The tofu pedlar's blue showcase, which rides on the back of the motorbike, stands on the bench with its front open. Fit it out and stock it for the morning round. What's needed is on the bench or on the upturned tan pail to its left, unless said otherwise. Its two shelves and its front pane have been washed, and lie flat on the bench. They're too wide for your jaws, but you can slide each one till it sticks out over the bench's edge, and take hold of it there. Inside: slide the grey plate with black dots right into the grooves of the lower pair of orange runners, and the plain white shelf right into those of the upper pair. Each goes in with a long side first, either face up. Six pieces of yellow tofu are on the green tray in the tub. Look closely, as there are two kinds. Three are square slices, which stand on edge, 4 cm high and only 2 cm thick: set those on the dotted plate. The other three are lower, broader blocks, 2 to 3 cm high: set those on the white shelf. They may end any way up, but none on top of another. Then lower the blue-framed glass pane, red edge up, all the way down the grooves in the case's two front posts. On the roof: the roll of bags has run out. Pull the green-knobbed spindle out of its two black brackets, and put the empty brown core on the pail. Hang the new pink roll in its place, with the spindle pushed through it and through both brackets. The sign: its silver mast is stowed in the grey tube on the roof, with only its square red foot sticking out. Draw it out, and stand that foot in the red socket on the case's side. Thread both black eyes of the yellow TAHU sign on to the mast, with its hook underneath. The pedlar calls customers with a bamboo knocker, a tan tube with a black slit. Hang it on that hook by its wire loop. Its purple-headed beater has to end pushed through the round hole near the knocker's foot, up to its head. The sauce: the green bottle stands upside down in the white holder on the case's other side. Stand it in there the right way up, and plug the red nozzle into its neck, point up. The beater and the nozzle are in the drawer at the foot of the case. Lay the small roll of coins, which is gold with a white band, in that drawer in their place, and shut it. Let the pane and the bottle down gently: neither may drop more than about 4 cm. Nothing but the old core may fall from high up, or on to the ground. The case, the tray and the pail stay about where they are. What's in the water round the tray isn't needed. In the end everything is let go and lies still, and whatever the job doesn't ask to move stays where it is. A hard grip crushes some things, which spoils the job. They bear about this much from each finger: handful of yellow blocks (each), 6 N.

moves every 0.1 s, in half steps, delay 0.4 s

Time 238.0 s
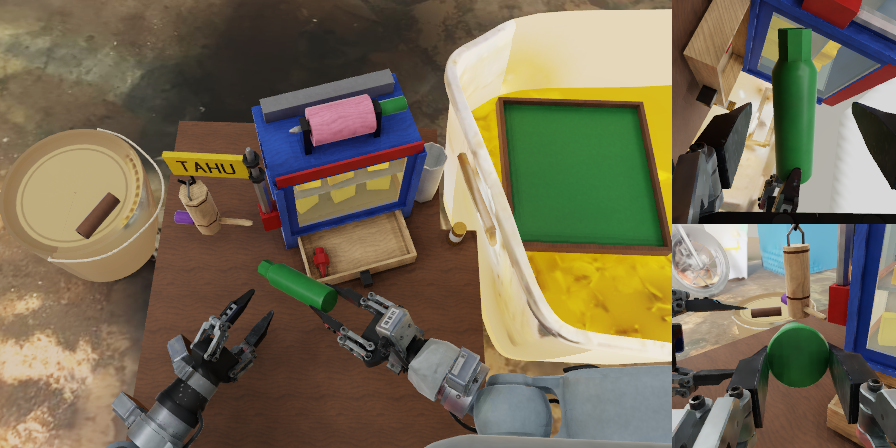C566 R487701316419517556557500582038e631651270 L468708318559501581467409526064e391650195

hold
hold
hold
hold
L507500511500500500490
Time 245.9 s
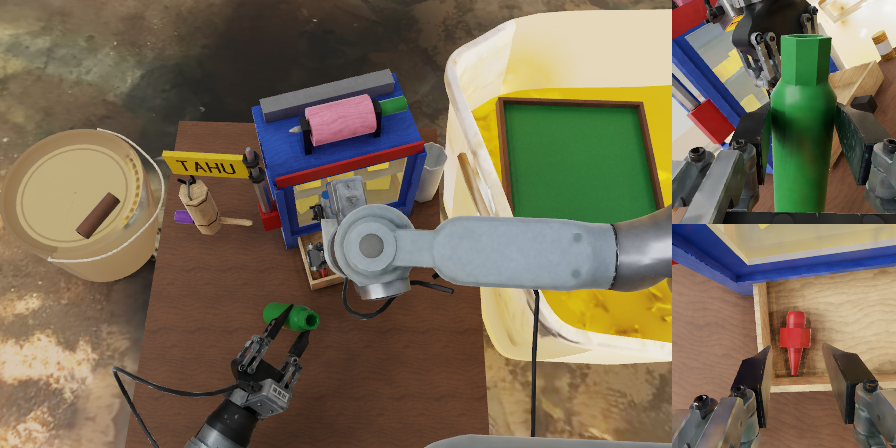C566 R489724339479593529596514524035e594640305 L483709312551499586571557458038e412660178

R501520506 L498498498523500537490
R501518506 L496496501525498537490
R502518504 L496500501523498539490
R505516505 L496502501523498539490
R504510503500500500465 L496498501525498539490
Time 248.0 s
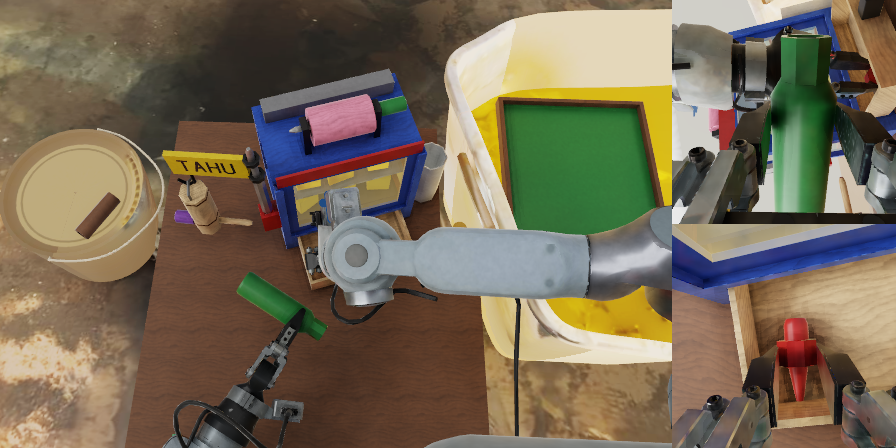C566 R489734341482594530598513517025e591645305 L482709313552500585482598511038e414660177

R501420443508470503490
R505416429512460502490
R505416417514454502490
R507424410514452502490
R507430410514452502490
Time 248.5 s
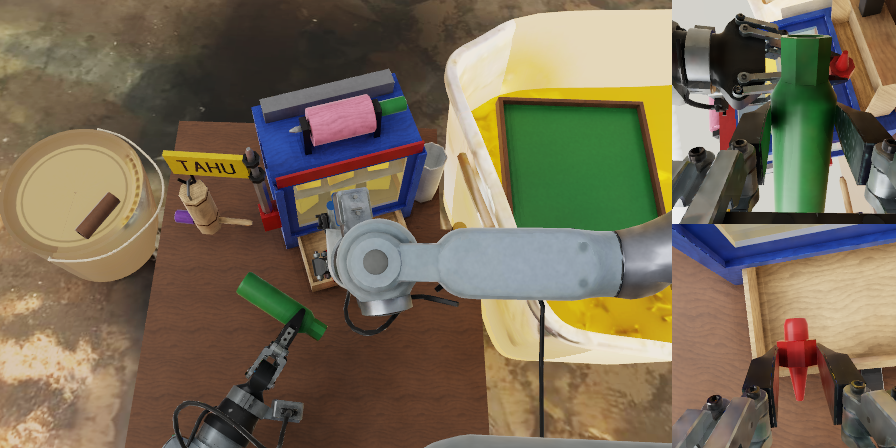C566 R492721334480593531596512524025e597639304 L482709313552500585482598512038e414660177

R511460416514452502490
R514488420514450502490
R519524425512452500490
R517544431510454501490
R506550453506468499490e515478494
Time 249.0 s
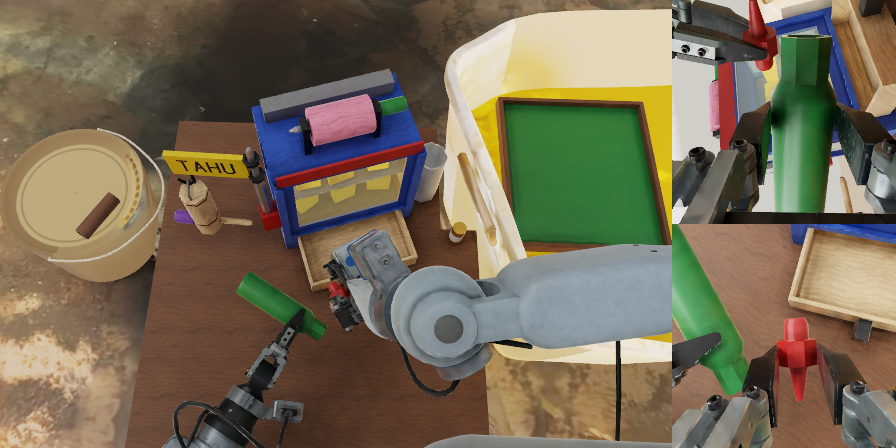C566 R495704315467589532579508560025e610630301 L482709313552500585482598512038e414660177

R493544475502482500490e486470518
R484524502504492499490
R485518510
R487506510e482484516
R495500505e489480511
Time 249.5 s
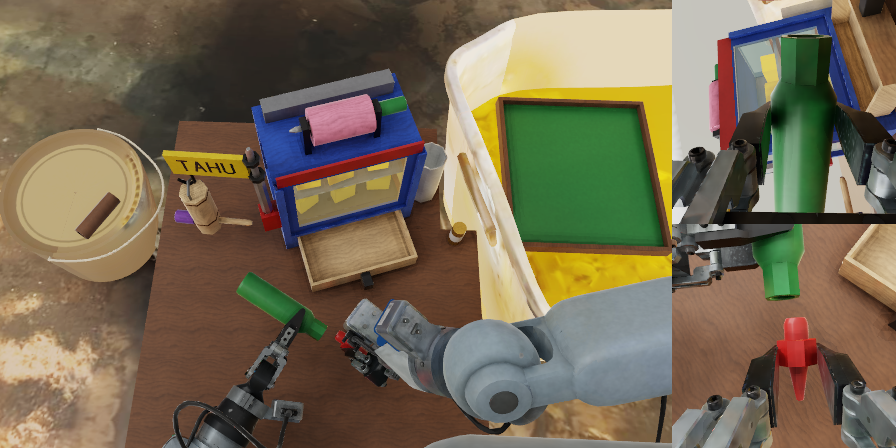C566 R497711300455586526553502585025e619627294 L482709313552500585482598512038e414660177

R498496502
R496496501
R494496501
R494496501
R496496501
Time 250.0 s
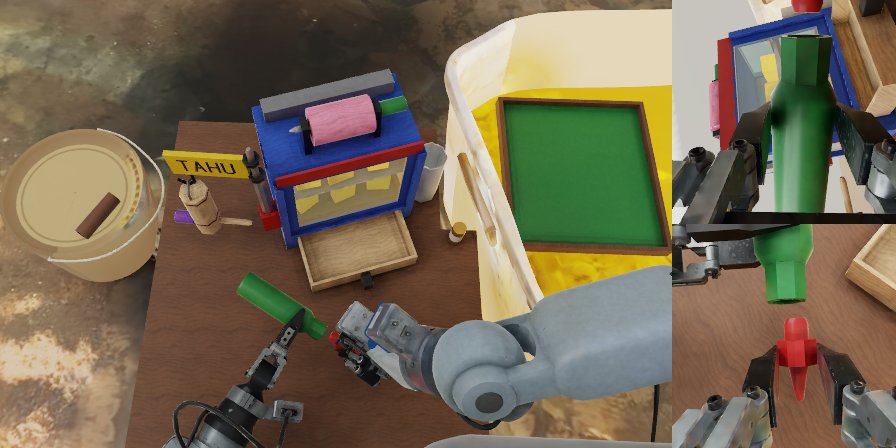C566 R496715301456586526552501586025e615624298 L482709313552500585482598512038e414660177

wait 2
R494498501498500500490
R490498501496500501490
R488498504
R488498504498500500490e478470519
R492498503e478462519
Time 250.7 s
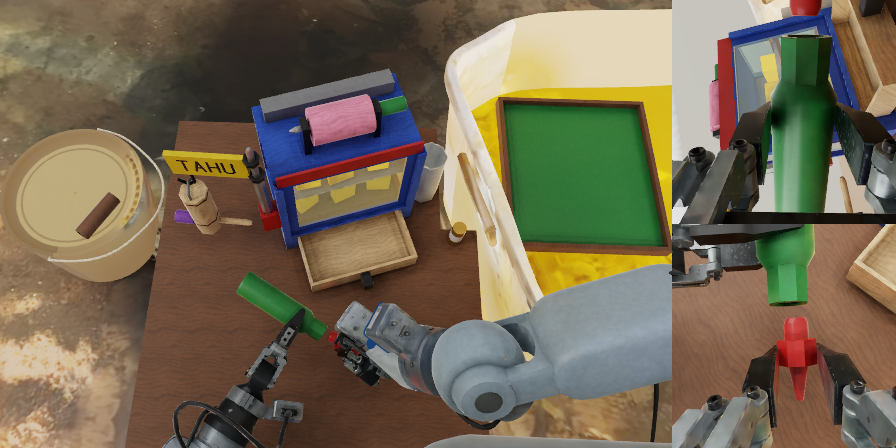C566 R495714301455586526551501586025e614623299 L482709313552500585482598512038e414660177

R499500508
R499502506
hold
R496500502e487480510
R494498503e483476512
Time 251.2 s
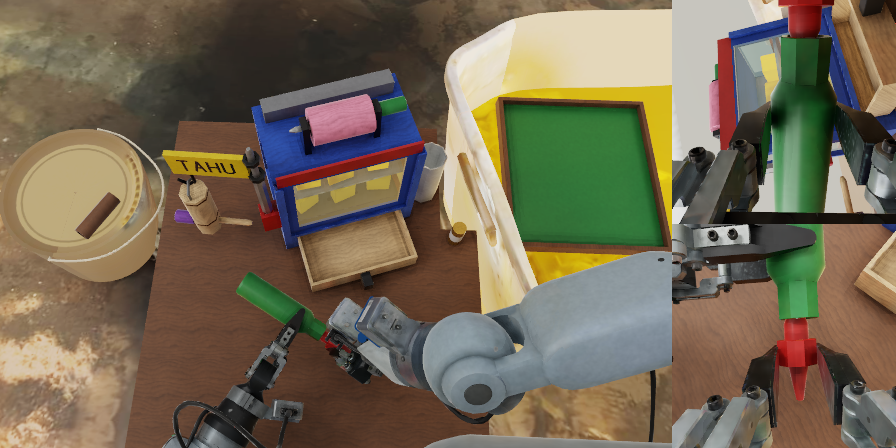C566 R492714301455586524551503586025e611619302 L482709313552500585482598512038e414660177

R493498507
R491498507
R489498507
R487496508
R493498505e487488508
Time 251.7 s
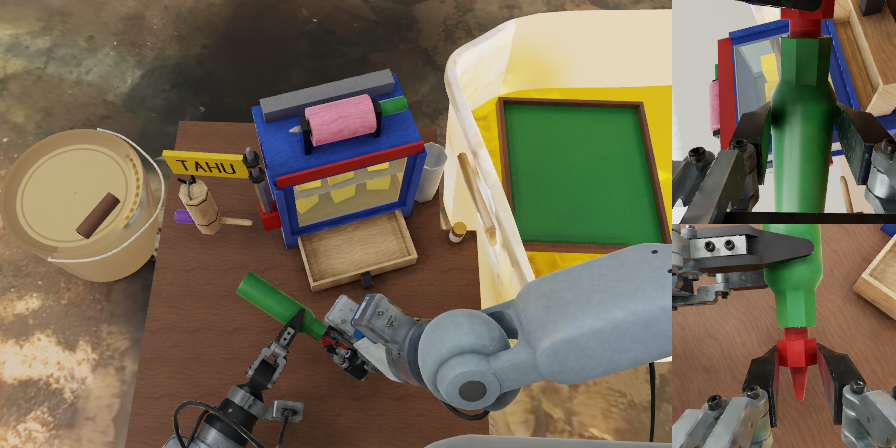C566 R491713302455586524551503586025e608616304 L482709313552499585482598512038e414660177

R497498504e493488505
R498498502
hold
hold
hold
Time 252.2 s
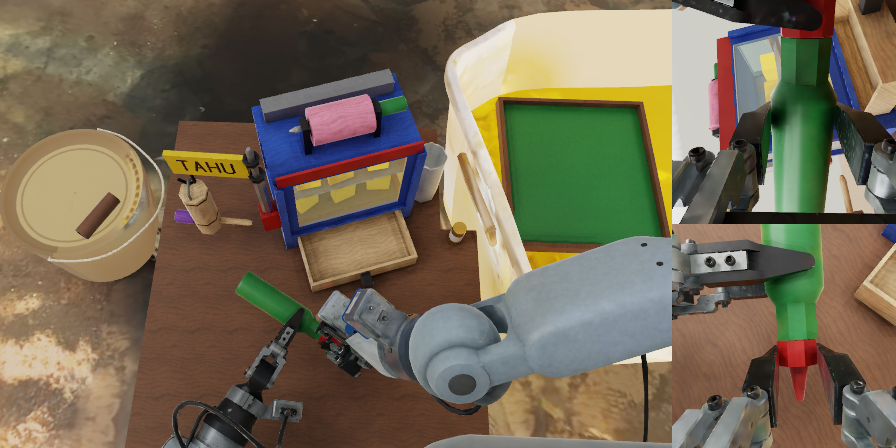C566 R489713303455586524551503586025e606615305 L482709313552500585482598512038e414660177

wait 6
R498498502498500498490 L502500500499500496490
R499496504498500496490 L502500500497500494490
R499492506495500489490 L500498502495498489490
R499490508492498485490e460454519 L501498504492498485490
R496486513494496485528e452442520 L499496508491498479490
R498484514494496483528 L501496508489498473490
R494482517496496488525 L497496510484496470490
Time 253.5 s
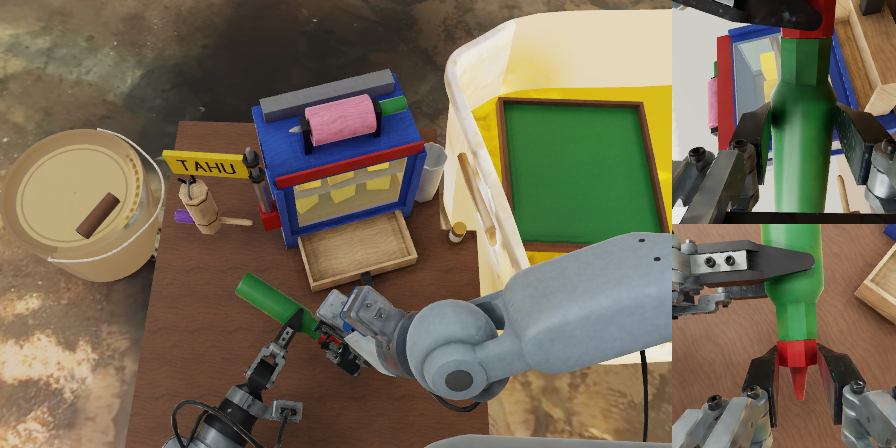C566 R489713303458588522551504586025e604613306 L482710313552499586484598510038e414660177

R492482519501496494508 L488500516482492468490
R492486515502496500500e484460500 L488496518483492464490
R488488516505496505500e490462499 L490496517483494462490
R491492521509494511500 L490500517481494462490
R490498517508494515500 L488498518479492462490
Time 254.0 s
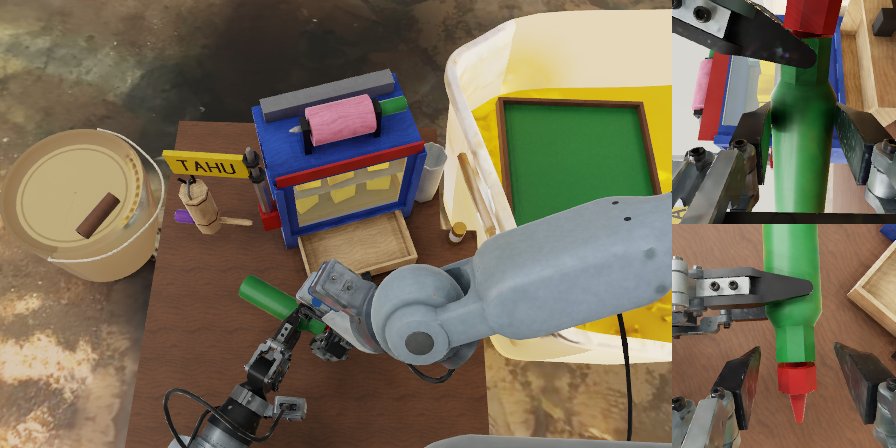C566 R488709306467593517549501587051e596603310 L483709314550498587507600498038e416662177

R491504511506494517500 L490498515479492460490
R489508511509494521500e535522489 L492494515481494460490
R491512509509496523500 L492496515481494464490
R497516504507496523500 L490496515484494466490
R498518502505496522500 L492496513486496470490
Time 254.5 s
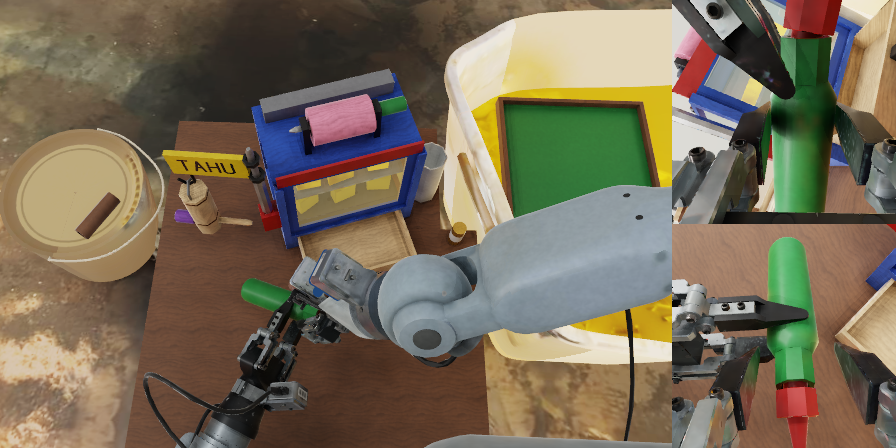C566 R482705312456587523544499590052e597600309 L482708317545497589542589482038e419664176

R500520502505496520500 L494498513487496473490
R501520504504498518500e532546484 L493498511489496479490
R504522503502500514500e528544484 L493496509492496483490
R506518499499500508500 L493498509495498489490
R506514499499500504500 L495498507495498493490
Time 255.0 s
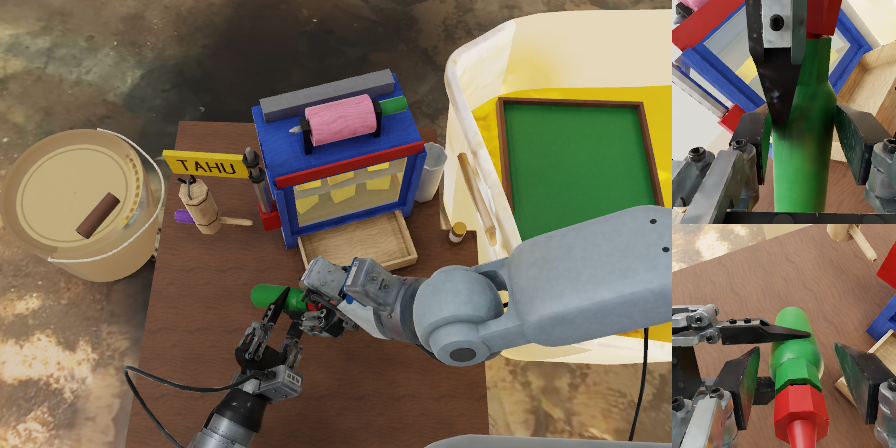C566 R477704316436571528539499592052e605607305 L481708319540498591568568471038e421665176

R506512499498500502460 L495500505
R510514497498502498460 L495500505
R510512497498502496460 L492502503
R507510495498502496463 L492502503
R507510495498502498463 L492502503
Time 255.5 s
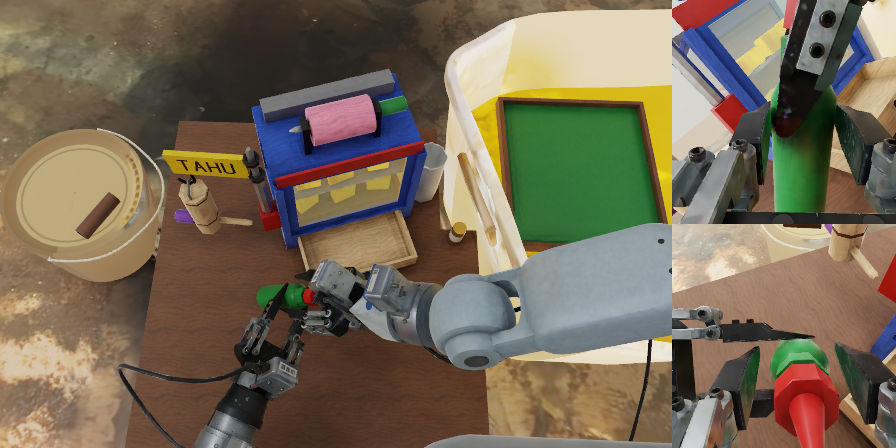C566 R476705317428563529537500593047e610613303 L481707321539499592576557468038e421665176

R505508495498500498463 L492500503
R506508497 L492500503
R506506497 L492500503
R506506497 L492500503
R506506497 L492500503
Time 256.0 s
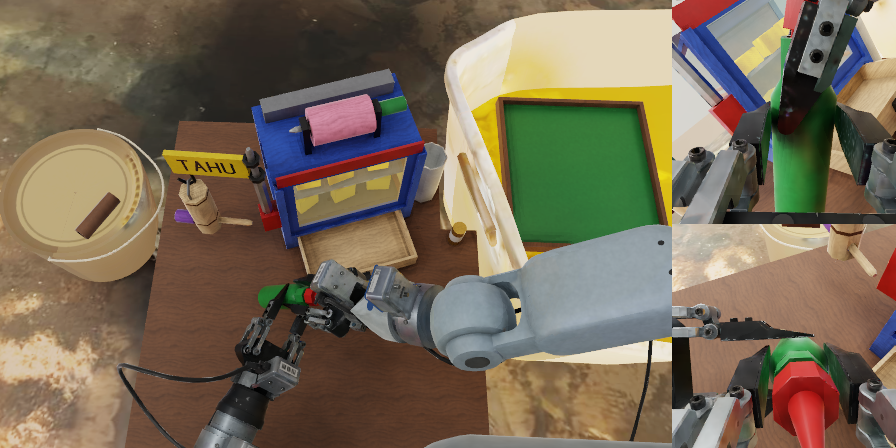C566 R476706317428563530538500593037e610614303 L482707320539500592576557468038e421665176

R506506497 L492500503
R506506497 L492500503
R506506497 L492500503
R506506497 L492500503
R506506497 L492500503
R506506497 L492500503
R506506497 L492500503
R506506497 L492500503
R506506497 L492500503
R506506497 L492500503502498500516
R506506497 L492500503502498500516
R506506497 L493500505500498500515
L497500504500500500505
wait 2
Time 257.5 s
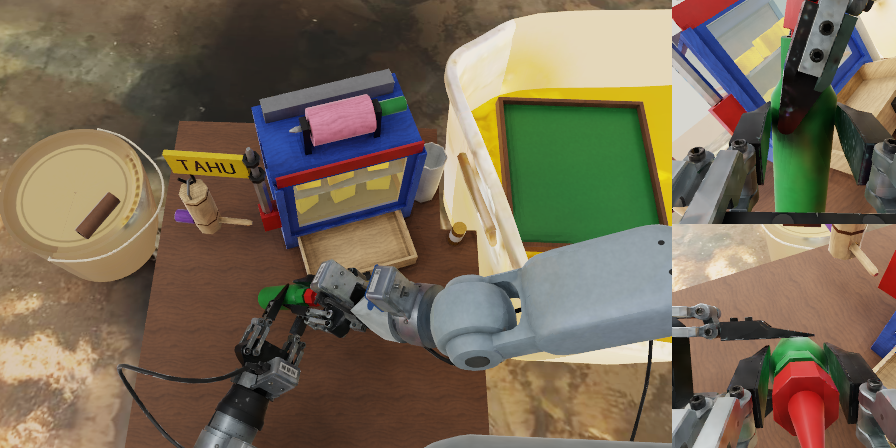C566 R477706317428563529538500593037e610614303 L481707320539499592576557468043e421665176

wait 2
L489500475
L480500450
R515492510501498496490 L477504443
R533484520501496492490 L482502450
R556458529501490490490 L496500470
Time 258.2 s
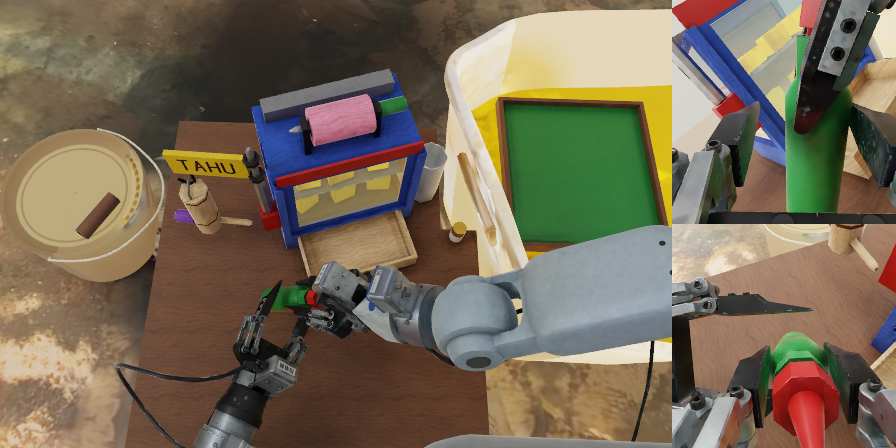C566 R477707317428563529537501593037e611613302 L481707320539499592576557469054e420664176

R571436535502484488490 L510504483
R584426546504482485490e570428435 L513500490
R584426546504482485490e564440431 L511500491e481492508
R583424550502484486490 L525506503494506499493e472498518
R583424552504482485490 L536510516488510500493
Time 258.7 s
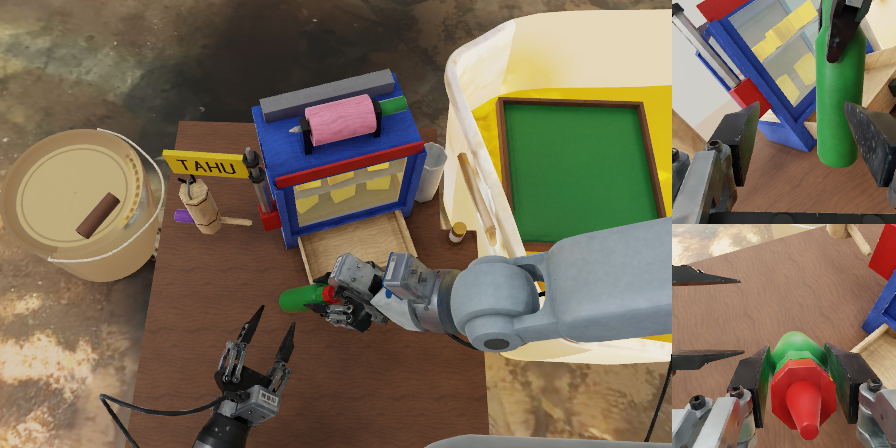C566 R486704318431569523532500595037e616606298 L475707312537499593576557470054e418657171

R587426551506482485490 L563508536482518498495
R591430549504484483490 L581510550476524499500
R585432554504484483490 L592506557474526499500
R582436560504482481490 L592506559474526499500
R572456573503478479490 L592506559475528497500
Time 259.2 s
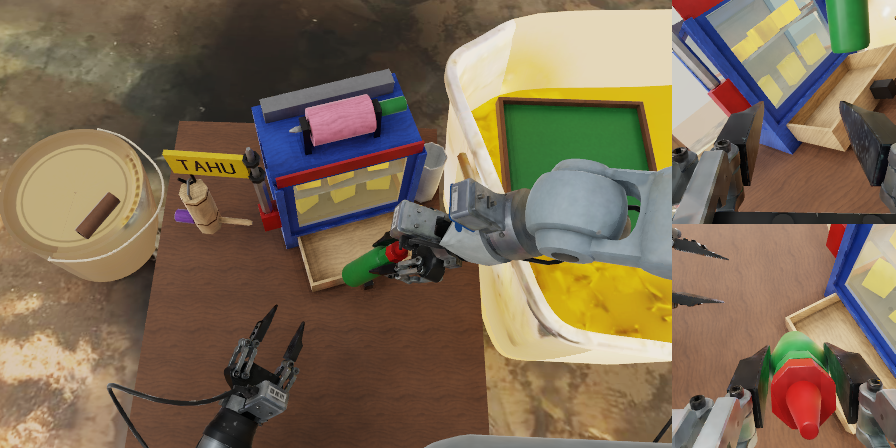C566 R509689325440579510514498599037e628589284 L480710313542506590575554462048e414658175

R561470585503476477490e458472534 L592508561475528497500
R549492599503474475490e437486560 L590512561474526499500e521578614
R534504611503472475490 L588512561472526500500e532574623
R520510608501476478490 L589512563472526500500
R513512605502482482490 L587514566474526499500
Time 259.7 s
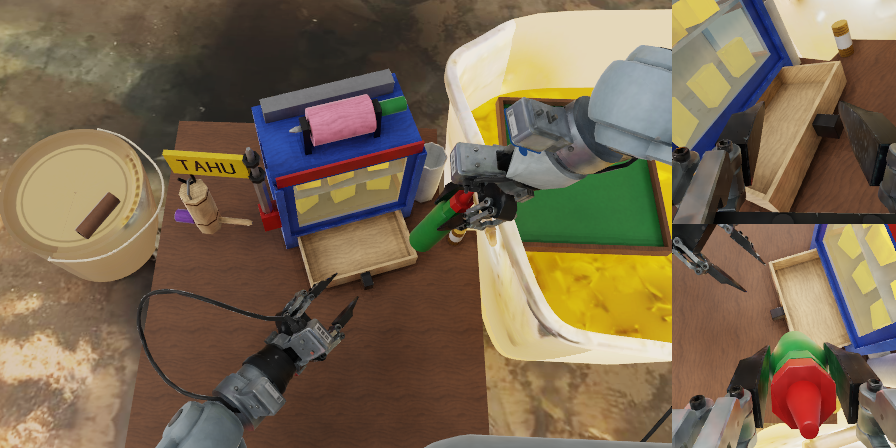C566 R530677336454589499495498600037e626577280 L502715325562527574563539433048e410671195

R502510595502490488490e435532559 L589516563474524499500
R493506586501496494490e446538549 L585520562474524499500
R479500575 L571516553478520501500
R477498572 L556516547480516503500
R483498553 L538512529486512502500
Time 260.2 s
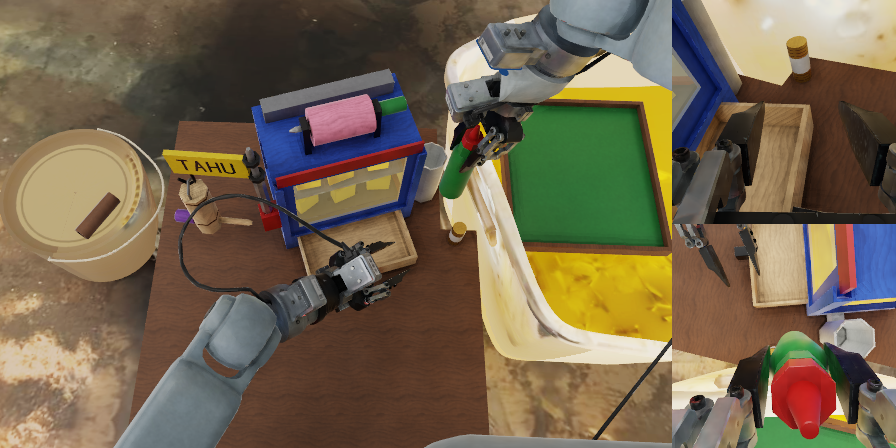C566 R538680359473596491474501597037e608577296 L524719338577543548544518412048e418687226

R486496536 L523510521492506501500
R492494517 L509510509
R491494509 L504506501
R492494503
R492494503
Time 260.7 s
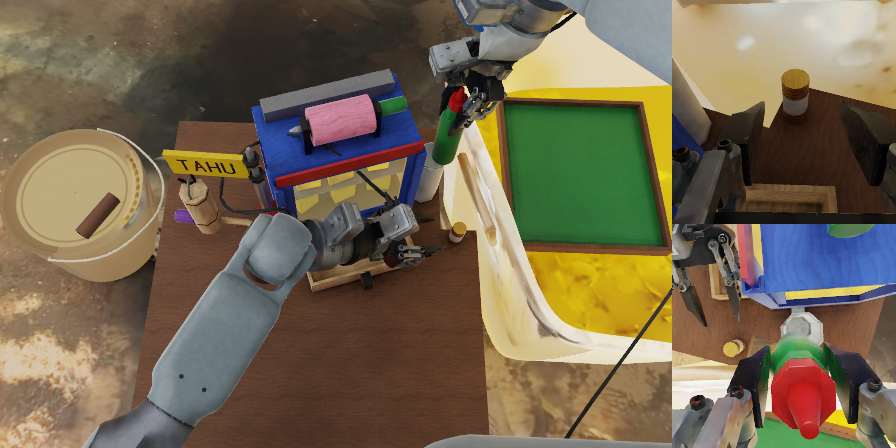C566 R535682374475596491474502596037e596584305 L539722348583549528531502405048e428690252

R492492501
R492492501
R494494501
R496496501
hold
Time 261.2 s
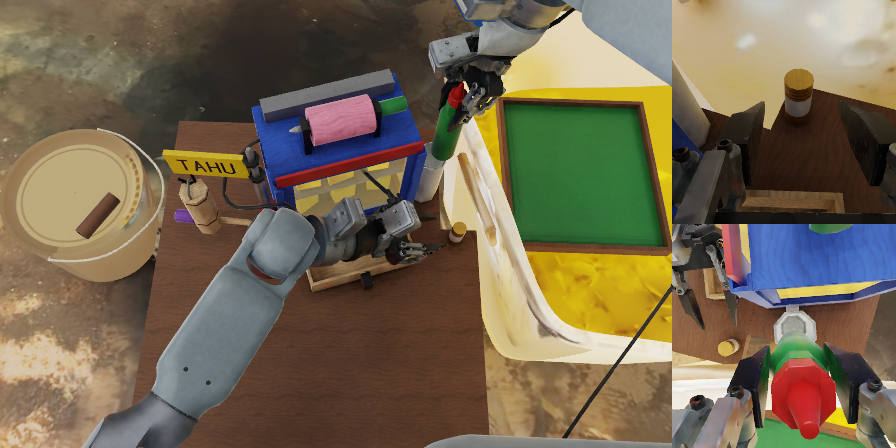C566 R535682375475596491474502597037e595585306 L540722349583550527530501405048e429690254

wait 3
R496504499
R492510497500498502490
R488514498499498504490
R488516498497500504490
R492518499
R498520498
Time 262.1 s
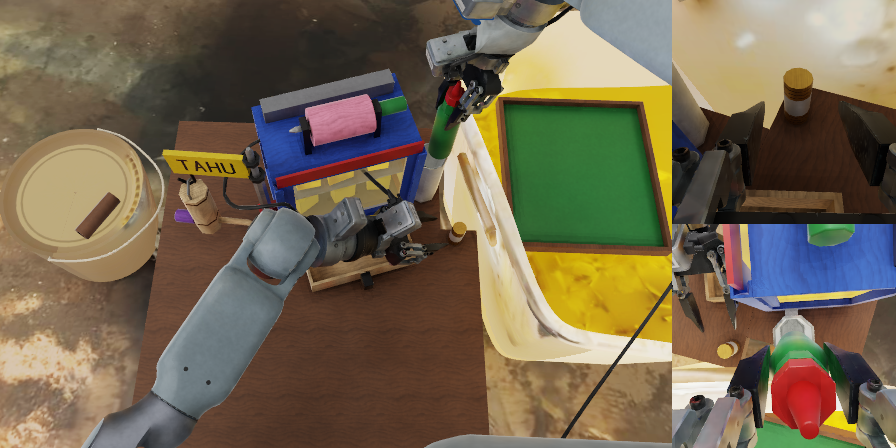C566 R534681375474596491473501596037e595585306 L540723349583550527530501405048e429690254

R500524500
R500528500
R502538500
R502546500
R504554499
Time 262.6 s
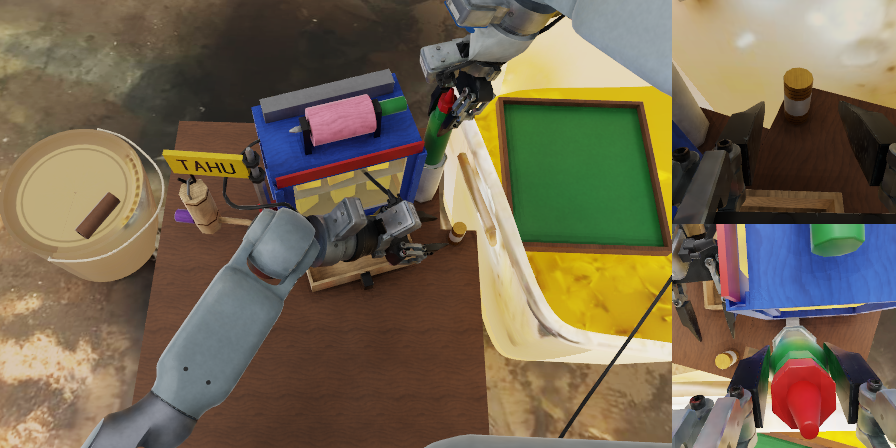C566 R532685375472595490472502596037e594587307 L540723349583550527530501405048e429690254

R504558501
R504560499
R502560500e505544507
R502554500e507544505
R498546500
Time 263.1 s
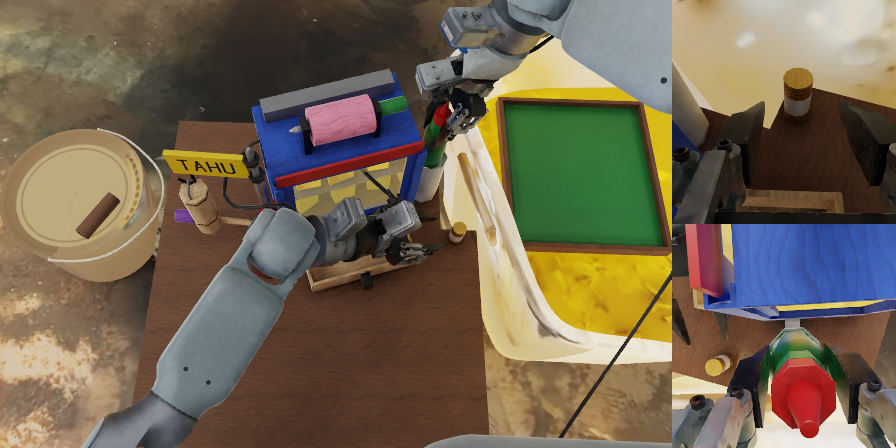C566 R532694375472595490472502596037e594592308 L540723349583550527530501405048e429690254

R502532502
R502522502
R502512502
R502506502
R502506502
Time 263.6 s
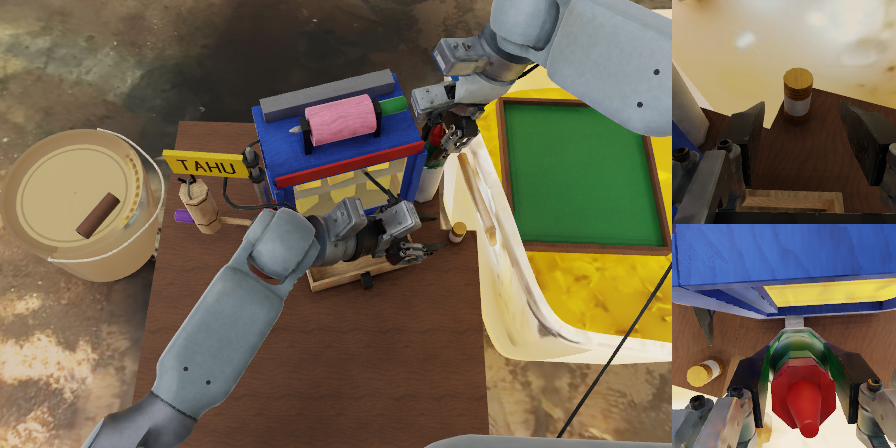C566 R532707375472595490472502596037e594600310 L540723349583550527530501405048e429690254

R502506502
R500504500
R500504500
R500504500
R500504500
R500504500
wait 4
R500504500500500500514 L508506501500494500491
R500504500500500500510 L517512504500488500491
R500504500500500500509 L532520500500480498493
R496504501 L538526501500476498500
R498488502 L540528499498484498500
R502472502 L534524502498492498500
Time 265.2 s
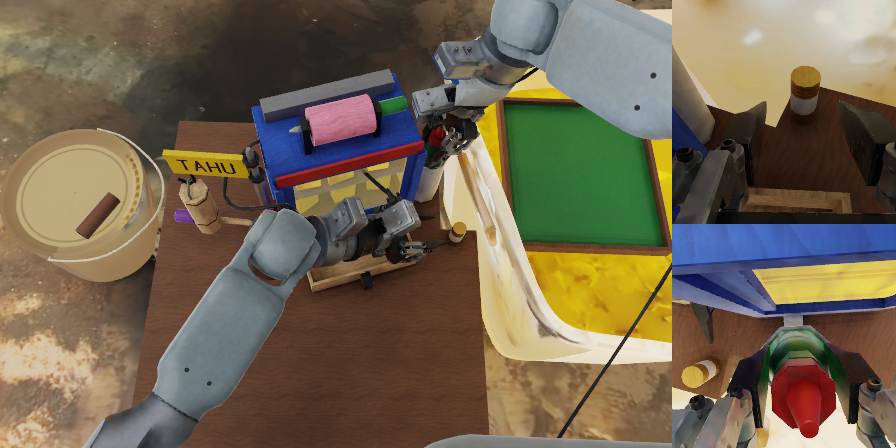C566 R532708375472595490473502596040e594601310 L540723350581550530533502406043e430691253

R506448503 L521520507e508500513
R510430503 L517516504e496496519
R515422504e526472485 L508508503500502502461
R518422502e528474484 L504502501500502500461
R530422498 L500498502500500500472
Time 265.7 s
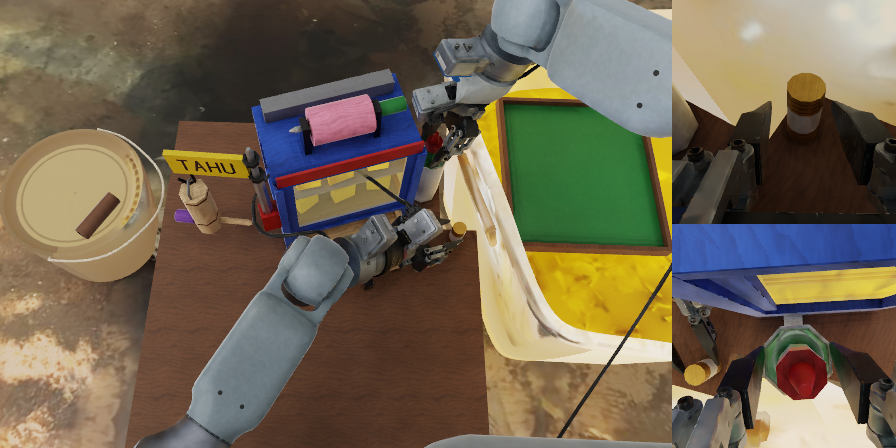C566 R532705375472596490472502596046e594600310 L548729352577550541546501411039e438695248

R542422495 L500498500500500500477
R558424493 L500498500500500500477e485494510
R565426490 L500498500502500500477e481492512
R559436490
R552446493
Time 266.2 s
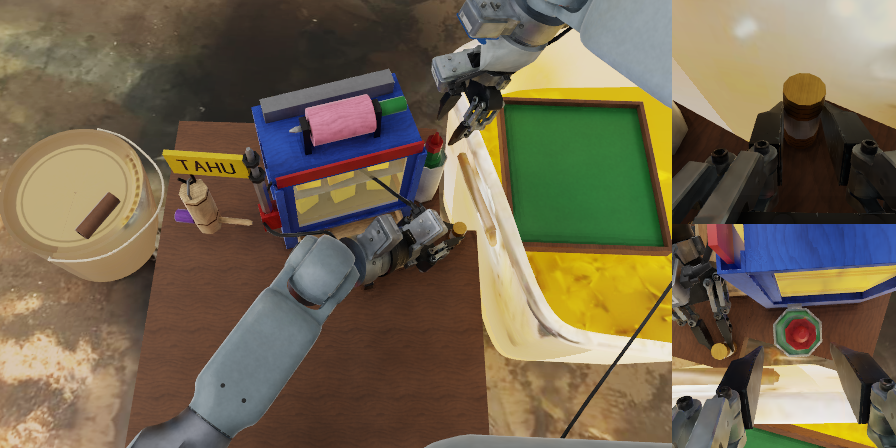C566 R538688375472596490473502596046e600593306 L549731352577550540546501411023e437694250

R535466493
R526476495
R513488494e501478492
R507494495e497480494 Le489494509
R506498497 Le489494509
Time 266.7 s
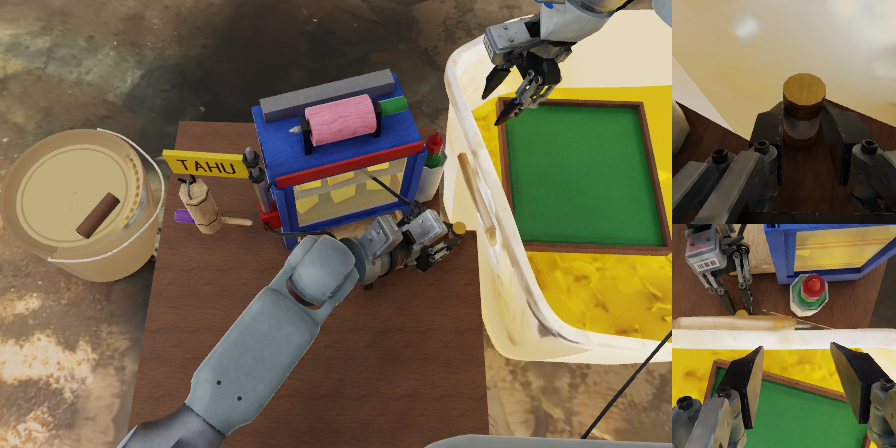C566 R551673374472595490473502596046e607586300 L549731353577550541546502411023e436693251

hold
hold
hold
hold
hold
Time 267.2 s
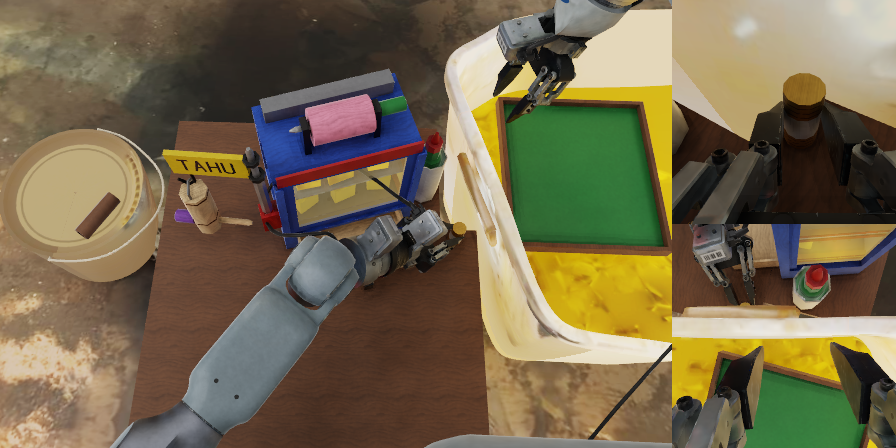C566 R553672373472596490473502596046e608583299 L549731352577550541546501411023e434693252

hold
L500482500
L500464500
L499446492507506505490
L494440483513512510490
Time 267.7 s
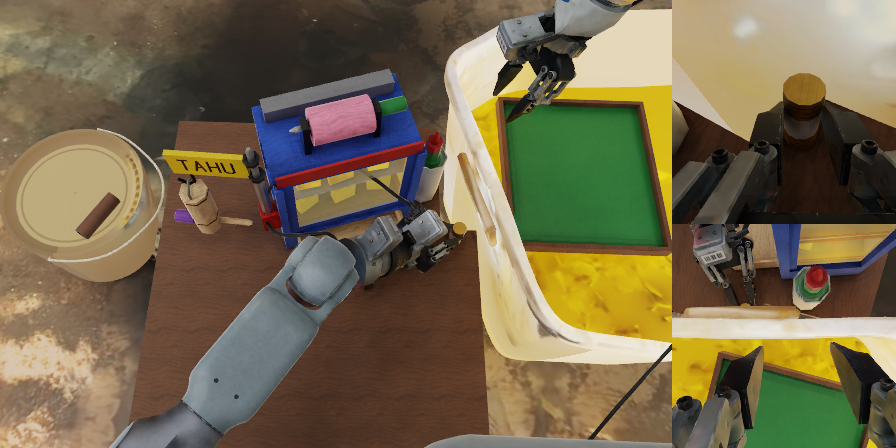C566 R553671373472595490473502596046e608583299 L549731352577550541546501411023e434693252

L492450467523522519490
L490462455530528526490
L489468449532530530490
L489468447530530528490
L489468447530532528490
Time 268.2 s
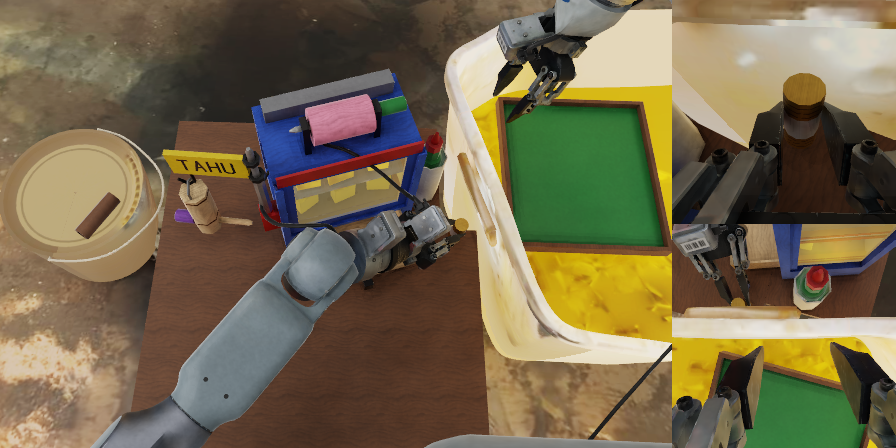C566 R553671373472595490473502596046e608583299 L548722350576552539541510409023e429690255

L487470449532530528490
L490468451532530528490
L491470447530530528490
L486472455530530528490
L483474460530530528490e479468527
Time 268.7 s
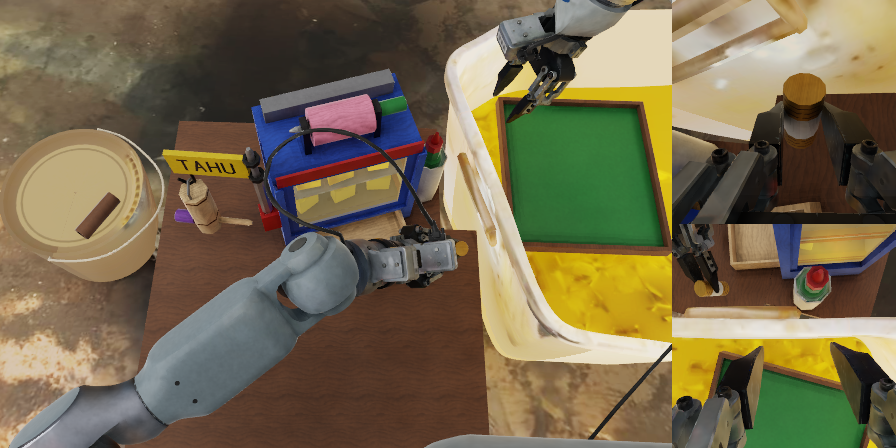C566 R553671373472595490473502596046e608583299 L543716338571561536510541409023e416681262

L476480473532530528490e480472521
L475484479532530526490
L463494495530530528490
L460500505530530528490
L452506522532528530490e477468511
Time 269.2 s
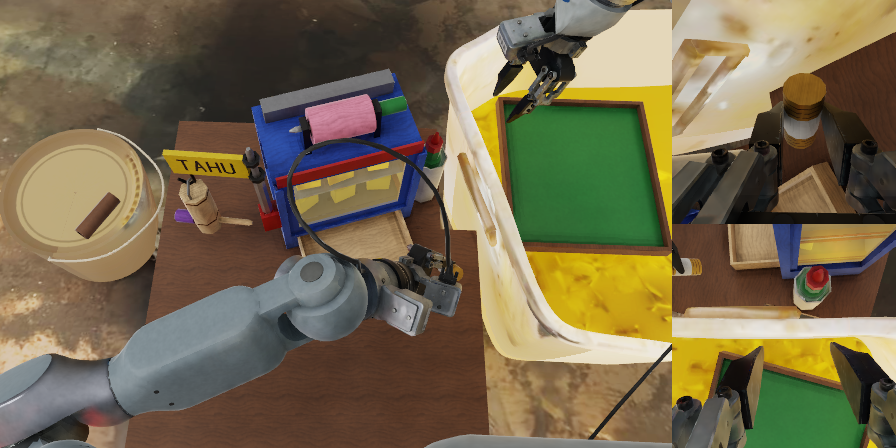C566 R553671373472595490473502596046e608583299 L539710328562570536473562426023e408671271

L449512529530528530490e476470503
L442518538530528528490
L436524551530526528490
L432530555530526528490
L436528554530526528490
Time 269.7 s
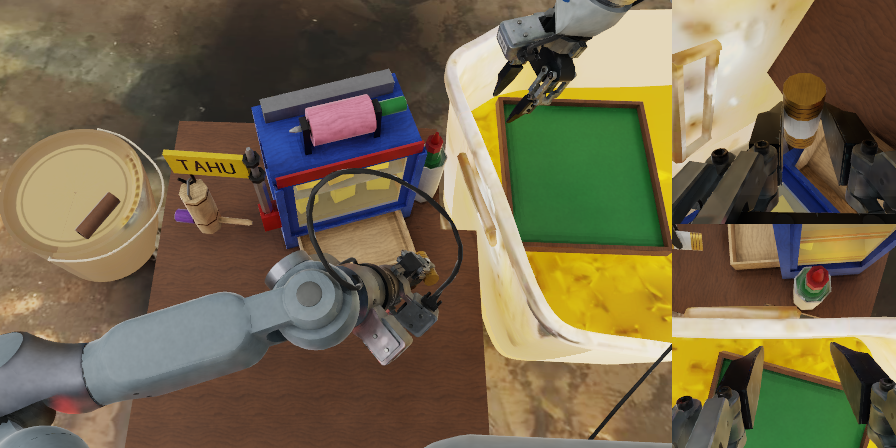C566 R553671373472595490473502596046e608583299 L528710329554574540440567457023e402662275

L448536547523520523490
L461542539518516518490
L479556529509508511490
L491564521505502505490e513526494
L504562514e519534493
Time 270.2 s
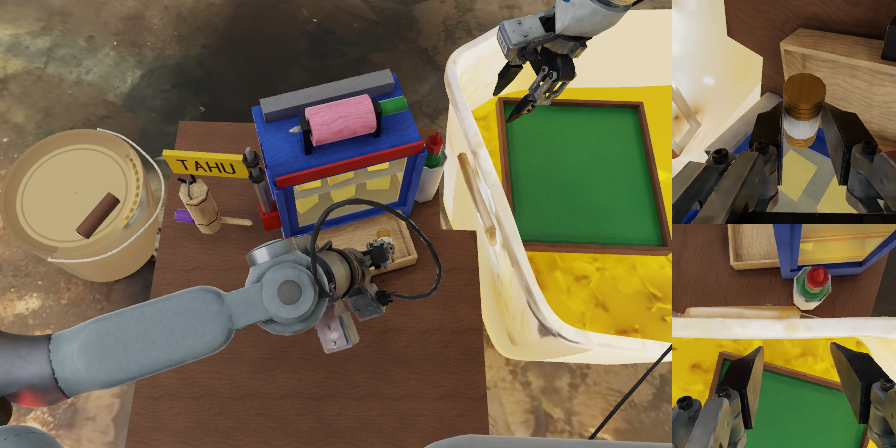C566 R553671373472595490473502596046e608583299 L514716341546575547418556492023e395653275

L505562505
L503542506
L500530502
L500514502
L502506502
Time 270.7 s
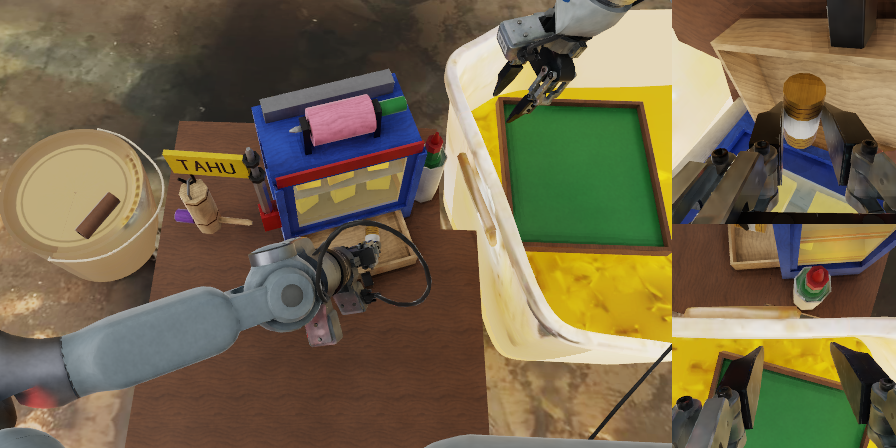C566 R553671373472595490473502596046e608583299 L510729347544574550414551501023e396655274

hold
hold
hold
hold
hold
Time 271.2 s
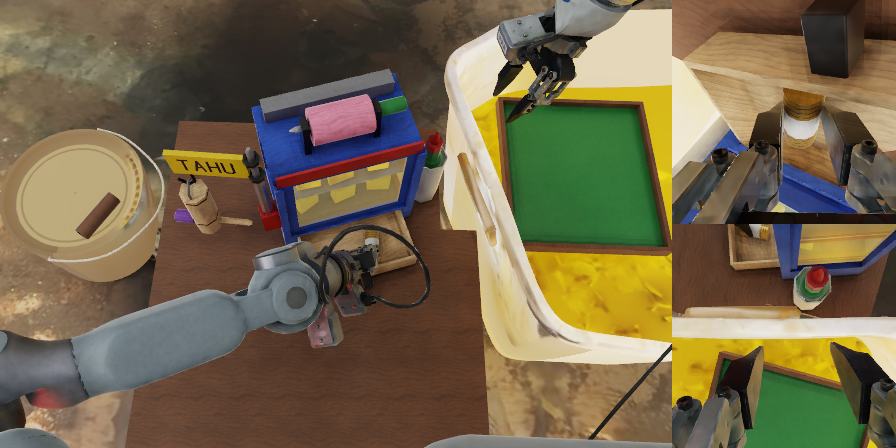C566 R553671373472595490473502596046e608583299 L510734347544575550414550501023e397658274

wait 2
L500500500500500500514
L500500500500500500508
L500500500500500500507
L496502499
L496502499
L496502499
L496484499
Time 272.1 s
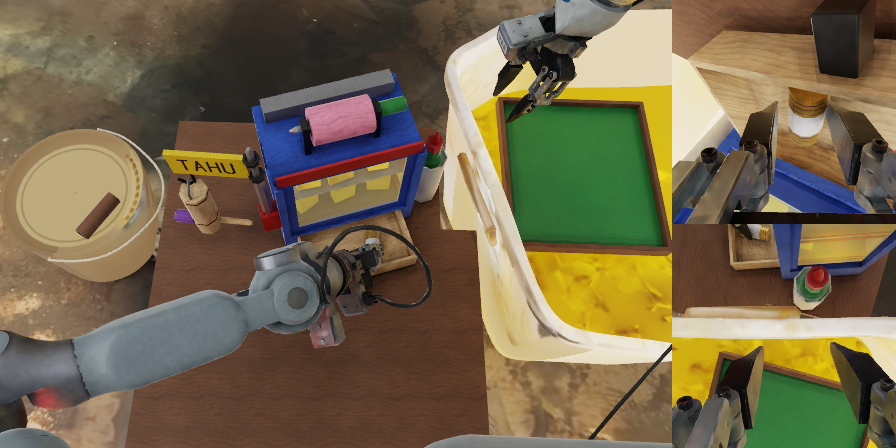C566 R553671373472595490473502596046e608583299 L511733347544574550414551501030e398658274

L498466498
L501448496504502501500
L503438490508502501500
L501456464514500502474
L499476444521500503474
L499500415519504506482
L499504411521504505500e488520451
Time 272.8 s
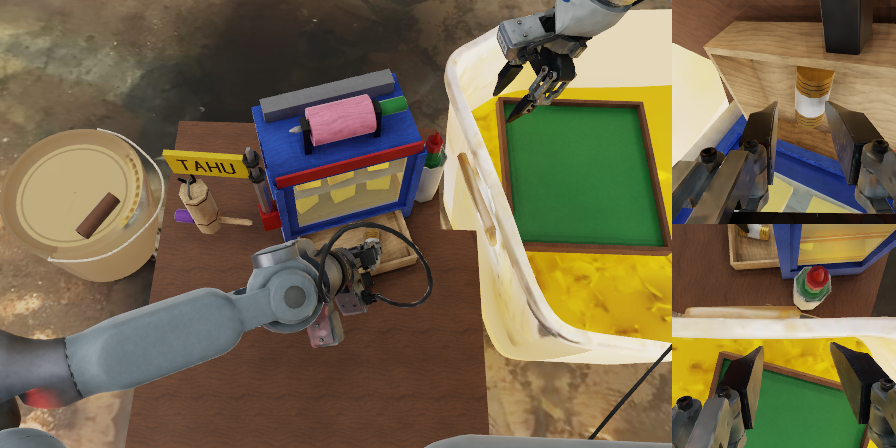C566 R553671373472595490473502596046e608583299 L510728346543575551413549501030e396656273

L501514425517502504500e494526454
L502530435510500503505
L501542464506500501505
L505554477500502500505
L498546500498500500505
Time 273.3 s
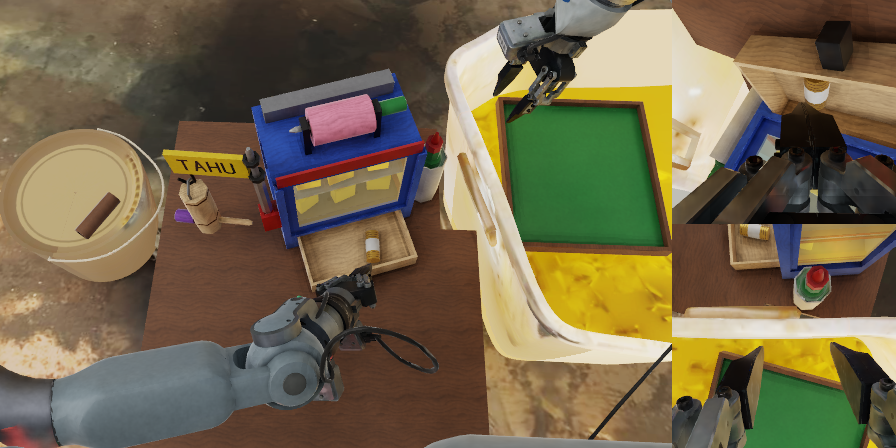C566 R553671373472595490473502596046e608583299 L508722334540565565411544511000e393657266

L497532508498500500505
L496514519
L495504523
L494496535
L491496541
